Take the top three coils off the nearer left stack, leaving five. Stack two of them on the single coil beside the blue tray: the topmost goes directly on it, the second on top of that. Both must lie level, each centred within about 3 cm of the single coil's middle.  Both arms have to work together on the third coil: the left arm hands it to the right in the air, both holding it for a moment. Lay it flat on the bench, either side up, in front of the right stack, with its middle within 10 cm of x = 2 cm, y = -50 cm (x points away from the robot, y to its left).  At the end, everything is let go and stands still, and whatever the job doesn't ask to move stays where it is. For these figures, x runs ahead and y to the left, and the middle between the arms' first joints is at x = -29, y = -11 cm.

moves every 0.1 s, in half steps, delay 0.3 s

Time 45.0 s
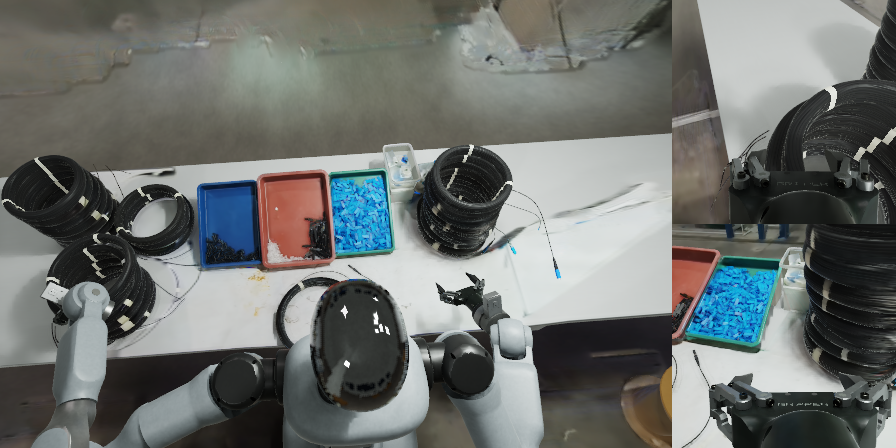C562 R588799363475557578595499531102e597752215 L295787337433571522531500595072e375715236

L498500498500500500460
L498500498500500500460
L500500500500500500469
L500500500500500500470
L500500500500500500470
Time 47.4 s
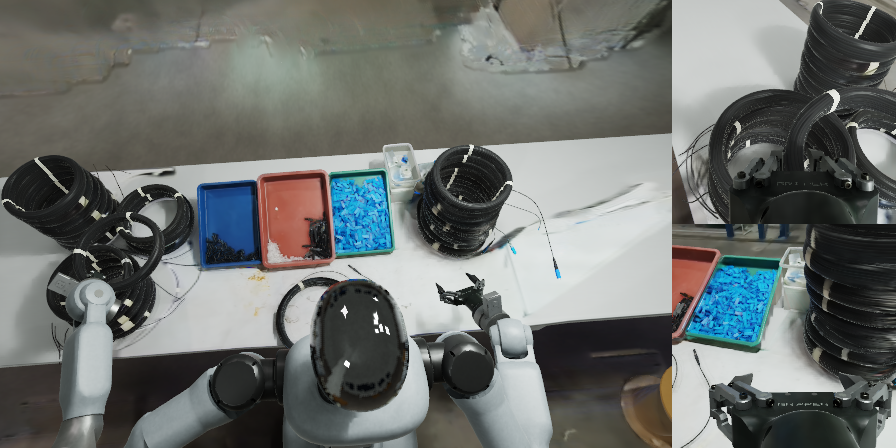C562 R587799363475557578595499531102e603747215 L315772351444570545547482586030e379718229

R500504498 L563492548502518500490
L564492548502518500490
L565492546504518501490
Re522476502 L567494547504518503490
Re524472502 L565494544502518502490
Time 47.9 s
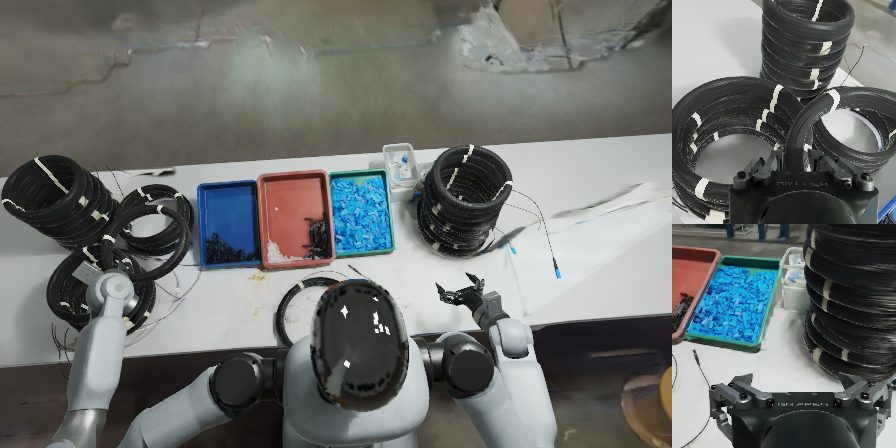C562 R587799363475557578595499531102e606743215 L332773362452570553561483578030e377716232

R501502496 L567492545502518500490
L568494543504518501490
L568496541504518501490
R486498510e528488513 L568496539502518500490
R474498520498498500500e540494527 L568494539502518500490
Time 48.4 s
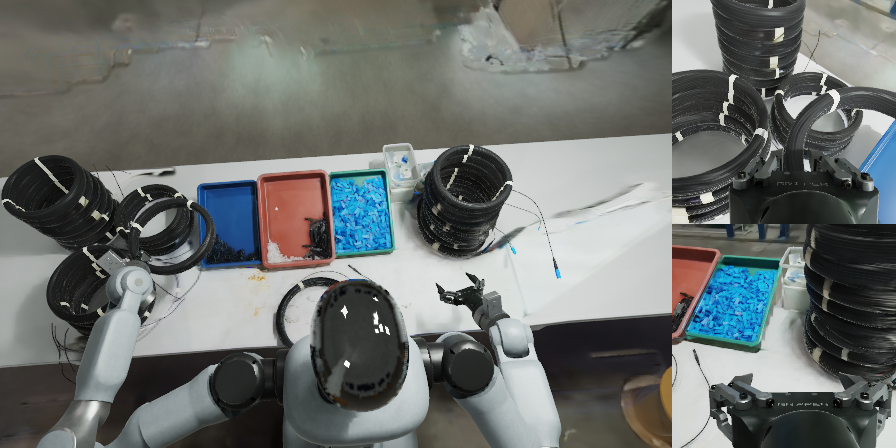C562 R588799363475557578595499531102e609741216 L348774372461570559572483567030e374715237

R448496527496494499500 L568496539502518500490
R441494536496494497500 L569496537502518500490
R432490539498492500500e559518566 L571496537504518501490
R434490539498494500500e566510575 L571496535504518501490
R437496535496494497500 L571498533502518498490
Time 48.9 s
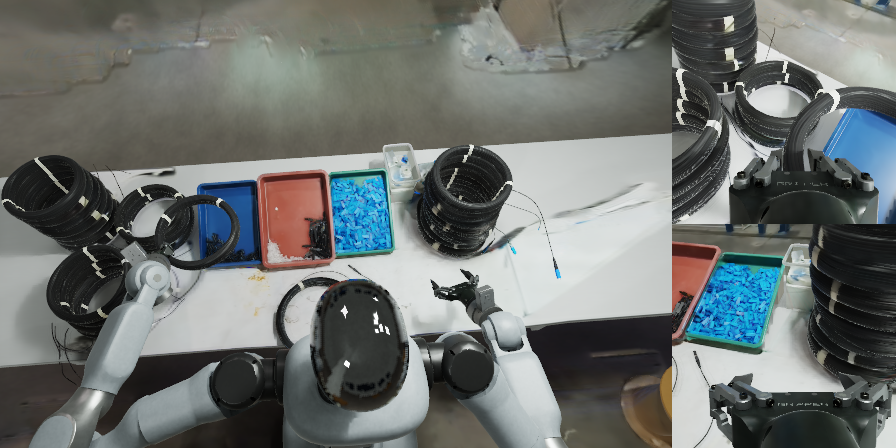C562 R582799367475559577595499532102e615742221 L364775380470570564581483556030e372714242

R434494537496492499500 L571496535502518498490
R434492539496492499500e552520597 L569498533502518500490
R438490540496494499500e554510605 L571498533504518501490
R441492536496492497500 L572498531504518499490
R442488538496494497500 L572498531502518498490
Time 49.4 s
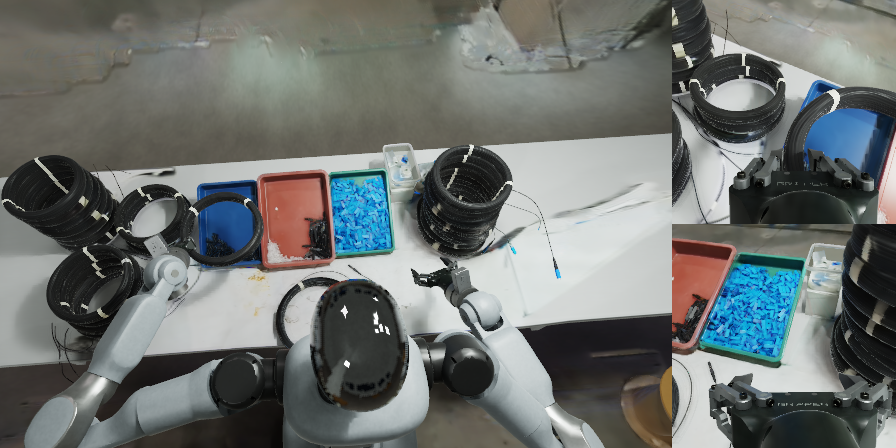C562 R567798377473562573593499535102e627749240 L381777387481571568589483542030e369713250

R444486539496496499500e548478627 L572498531502518500490
R448482539496494499500 L572498531502518500490
R452478540496494499480 L572500529502518498490
R454474542498496500480e515482610 L572498529504518499490
R458472543498496502485e509476605 L570498527504516501490
